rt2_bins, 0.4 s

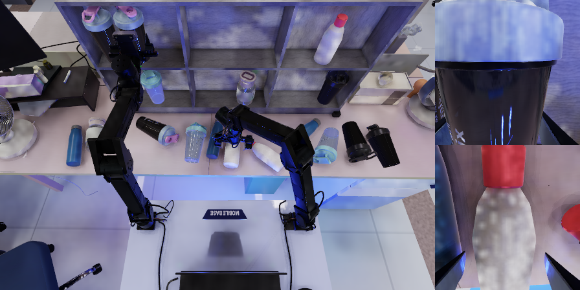R 306 -38 45, 0 0 -100, -11 -99 0, 87. L 573 328 404, 98 4 21, 4 -100 -1, 80. Camera -162 25 952, 47 1 -88, 0 -100 -1

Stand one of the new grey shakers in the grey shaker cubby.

0 128 128 123 128 128 128 0 133 128 124 128 128 128 140
